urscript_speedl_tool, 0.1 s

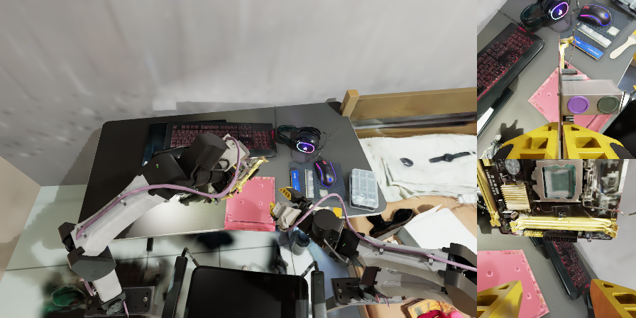R 102 753 361, -66 14 74, 48 -68 55, 49. L -35 634 396, 49 70 52, 63 13 -77, 3. Camera 972, -2 83 56, 100 3 0

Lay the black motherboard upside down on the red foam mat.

speedl(in_tool([-0.062, 0.104, -0.059, -0.03, 0.01, 0.02]), a=5) # right
rq_move(120) # right
speedl(in_tool([0.006, 0.023, 0.001, 0.24, -0.03, 0.26]), a=5) # left
rq_move(255) # left
